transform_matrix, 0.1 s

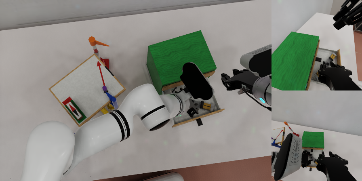R 340 -287 232, 52 7 -85, 13 -99 0, 27. L 319 -197 100, 16 -48 -86, -95 -31 -1, 27. Camera 171 13 935, 25 -6 -97, -23 -97 0
right matrix: 0.843 0.131 0.522 0.340 0.113 -0.991 0.066 -0.287 0.526 0.003 -0.850 0.232; gripper: 0.027
left matrix: 0.264 -0.950 0.163 0.319 -0.823 -0.311 -0.475 -0.197 0.503 -0.009 -0.864 0.100; gripper: 0.027

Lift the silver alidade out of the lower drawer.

right matrix: 0.843 0.131 0.522 0.339 0.113 -0.991 0.066 -0.287 0.526 0.003 -0.850 0.232; gripper: 0.028
left matrix: 0.263 -0.951 0.162 0.319 -0.823 -0.309 -0.476 -0.199 0.503 -0.008 -0.864 0.095
